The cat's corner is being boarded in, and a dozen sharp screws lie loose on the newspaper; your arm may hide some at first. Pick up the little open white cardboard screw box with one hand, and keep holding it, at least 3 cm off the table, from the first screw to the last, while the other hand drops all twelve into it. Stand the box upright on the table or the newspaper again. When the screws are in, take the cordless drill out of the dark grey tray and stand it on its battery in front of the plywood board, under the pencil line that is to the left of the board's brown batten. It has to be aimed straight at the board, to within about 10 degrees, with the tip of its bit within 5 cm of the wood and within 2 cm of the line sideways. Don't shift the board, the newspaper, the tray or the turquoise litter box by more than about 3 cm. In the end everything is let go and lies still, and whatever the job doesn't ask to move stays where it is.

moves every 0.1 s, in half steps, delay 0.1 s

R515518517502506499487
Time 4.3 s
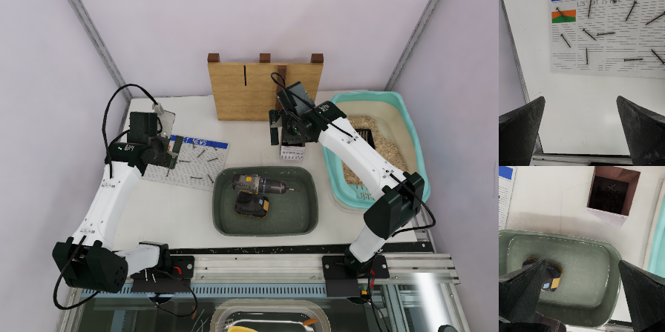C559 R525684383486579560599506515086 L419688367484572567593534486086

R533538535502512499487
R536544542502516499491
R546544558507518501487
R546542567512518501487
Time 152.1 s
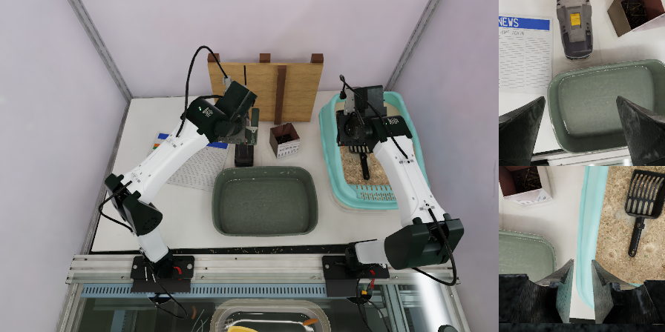C559 R566680381491574567599500514021 L484674372505577563599502489086

L480498481499504507500
L479498484499504507500
L479498484499504507500
L481498483499504507500
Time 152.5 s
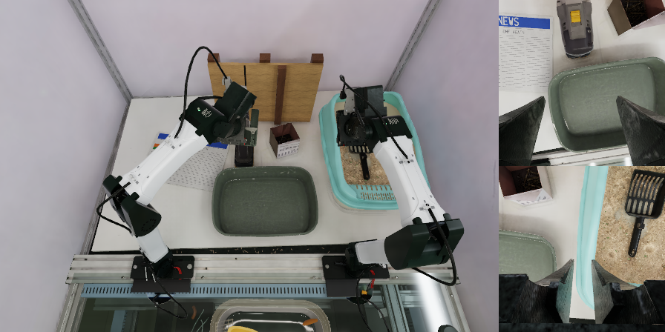C559 R566680381491574567599500514021 L483673371505578563599503488086

L481498485499504507500
L487496491
L494498496
L497502499
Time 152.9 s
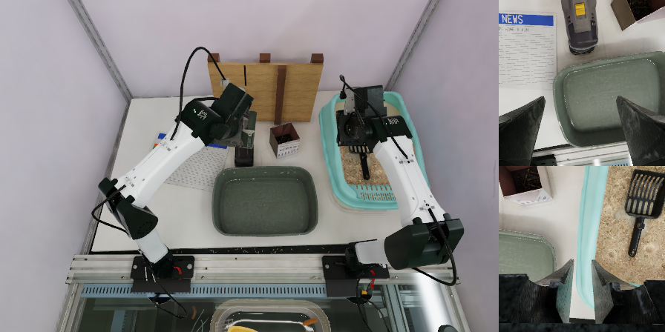C559 R566680381491574567599500514021 L481673370505578563599505486086

hold
hold
hold
L502502504
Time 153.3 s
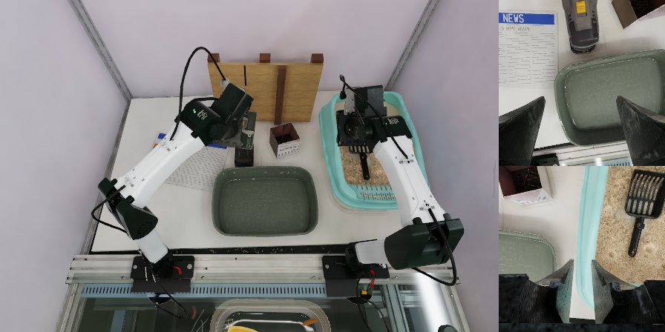C559 R566680381491574567599500514021 L481673369505578562599506486086

L500502504
hold
hold
hold
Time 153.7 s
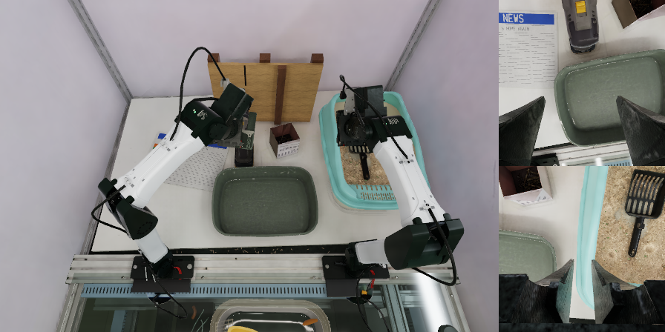C559 R566680381491574567599500514021 L481673369505578562599506486086

hold
hold
hold
hold
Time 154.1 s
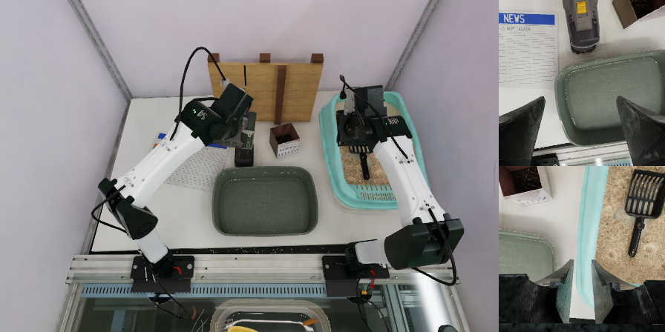C559 R566680381491574567599500514021 L481673369504578563599506486086

hold
hold
hold
hold
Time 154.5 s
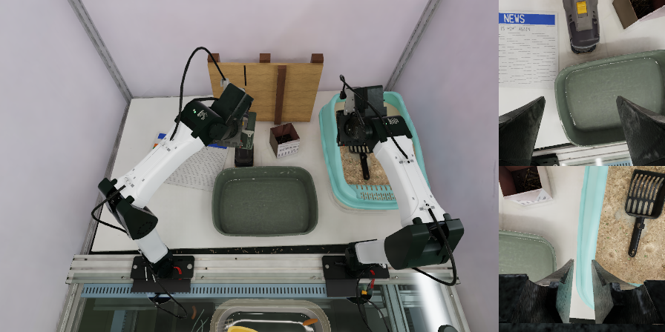C559 R566680381491574567599500514021 L481673369504578563599506486086

done
